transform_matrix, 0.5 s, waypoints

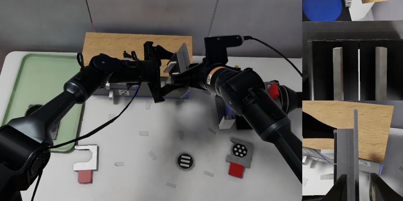R 390 -100 315, 63 29 -72, 25 -95 -16, 21. L 420 -59 253, 29 -84 -45, 95 21 22, 84. Camera -17 -7 956, 44 1 -90, 3 -100 0
right matrix: 0.735 0.249 0.631 0.390 0.076 -0.954 0.289 -0.100 0.674 -0.164 -0.720 0.315; gripper: 0.021
left matrix: 0.094 0.951 0.294 0.420 0.497 0.211 -0.842 -0.059 -0.863 0.225 -0.453 0.253; gripper: 0.084

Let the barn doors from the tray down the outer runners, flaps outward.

right matrix: 0.737 0.254 0.626 0.400 0.081 -0.953 0.292 -0.094 0.671 -0.164 -0.723 0.300; gripper: 0.022
left gripper: 0.043
